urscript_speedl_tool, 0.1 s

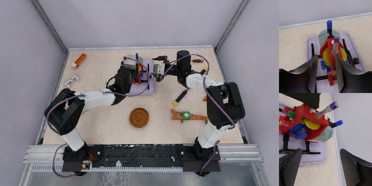R 61 680 554, -90 24 36, 7 -73 68, 78. L -59 675 551, 17 12 98, 98 5 -17, 34. Camera 855, -2 87 49, 100 2 0

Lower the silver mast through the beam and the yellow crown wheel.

speedl(in_tool([0.000, 0.000, 0.000, 0.00, 0.00, 0.00]), a=5) # right
rq_move(28) # right
speedl(in_tool([0.018, 0.000, -0.027, 0.00, 0.00, 0.00]), a=5) # left
rq_move(155) # left
